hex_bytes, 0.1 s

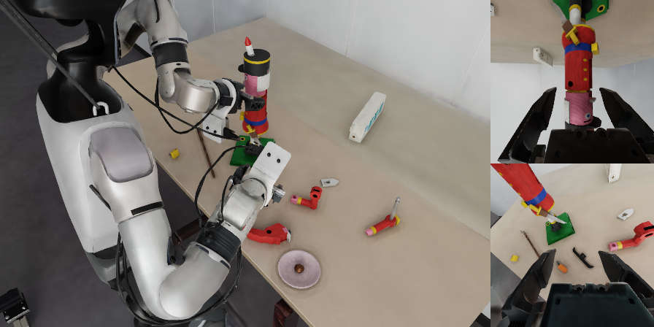R 35 548 537, 19 54 82, 85 33 -41, 69. L 7 438 672, 53 50 69, -79 -2 62, 67. Camera 624, 0 69 73, 100 0 0

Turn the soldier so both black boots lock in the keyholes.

80080080080080080026C80F7FE81B7C880E7DD26C
